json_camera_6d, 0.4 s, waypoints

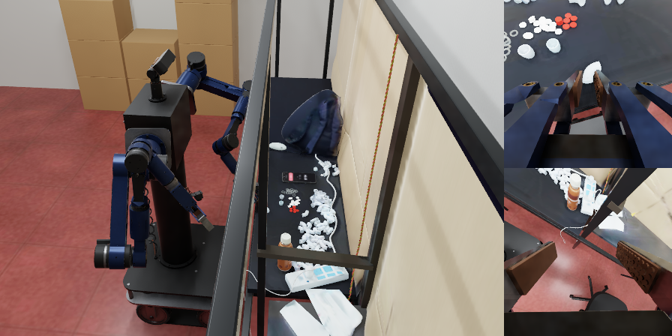R -143 181 1423, 55 72 43, 38 24 -89, 75. L 49 166 1961, 57 77 26, -36 53 -77, 17. Camera 1264, 0 -83 -56
{"right": {"position": [-0.143, 0.181, 1.423], "rotation": [0.743, -0.652, 0.148, 0.385, 0.236, -0.892], "gripper": 0.075}, "left": {"position": [0.049, 0.166, 1.961], "rotation": [0.736, -0.350, -0.579, -0.356, 0.526, -0.772], "gripper": 0.017}}

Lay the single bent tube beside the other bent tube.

{"right": {"position": [-0.143, 0.181, 1.423], "rotation": [0.744, -0.651, 0.149, 0.385, 0.236, -0.892], "gripper": 0.075}, "left": {"position": [0.049, 0.161, 1.957], "rotation": [0.737, -0.350, -0.578, -0.355, 0.527, -0.772], "gripper": 0.029}}
